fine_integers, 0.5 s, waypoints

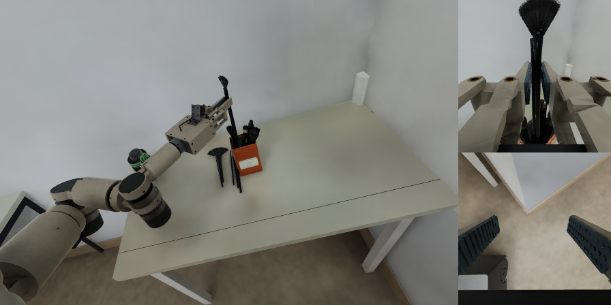R 449 -433 -202, 41 -2 -91, -1 -100 2, 76. L 689 349 303, 99 -7 -9, -7 -100 -2, 11. Base. Head 32 50. Camera 297 22 624, 51 49 -70, 47 -84 -25
44946,-43347,-20238,30482,-43,6526,7560,68877,34945,30319,22936,-1000,20939,1111,0,0,0,5591,8696

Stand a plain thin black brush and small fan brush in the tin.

44939,-43355,-20238,30483,-41,6520,7560,68448,35248,21876,22891,-996,20965,0,0,0,0,5572,8701
